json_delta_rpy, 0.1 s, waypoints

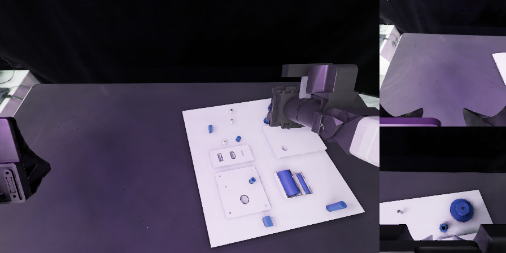R 505 -269 63, 75 -4 -66, -4 -100 1, 37. L 332 256 214, 74 2 -68, 1 -100 -2, 73. Camera 215 6 491, 55 -5 -84, -8 -100 1

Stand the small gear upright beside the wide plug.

{"right": {"position": {"x": 25.3, "y": -6.8, "z": 6.3}, "rotation": {"roll": 0.3, "pitch": -2.5, "yaw": 1.2}, "grip": 0.49}, "left": {"position": {"x": -0.1, "y": 0.2, "z": -0.4}, "rotation": {"roll": 0.1, "pitch": 0.1, "yaw": 0.0}}}
